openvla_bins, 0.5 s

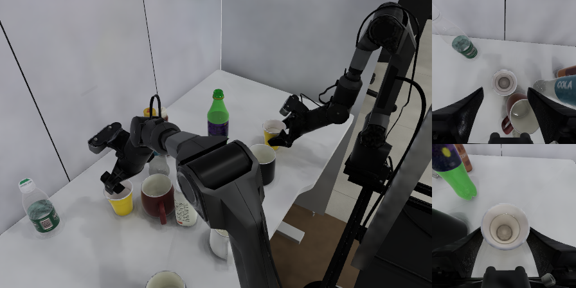R 192 -32 1078, -66 29 69, 44 -60 67, 79. L -226 78 829, -44 48 76, 47 -59 65, 86. Camera 754, 0 -74 -67

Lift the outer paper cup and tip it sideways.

153 110 96 128 128 128 204 112 150 158 127 128 128 217
